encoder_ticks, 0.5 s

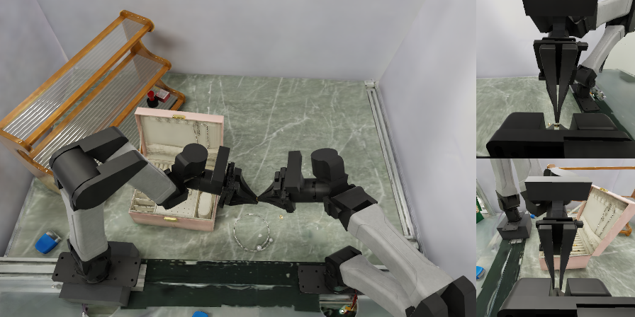R joints 26 49 33 -19 -49 -28, 165 -95 150, 14 91 -38, 99 -16 -2, 0. L joints -45 107 33 61 50 10, 169 -75 135, -16 -98 -15, -99 15 2, 7. Camera -183 -2 922, 52 -3 -85, 1 -100 4
2345,2611,2423,1827,1488,1733,0,1532,3269,2422,2740,2615,2156,7

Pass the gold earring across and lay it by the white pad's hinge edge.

2347,2607,2420,1830,1491,1731,15,1532,3269,2422,2740,2616,2156,4
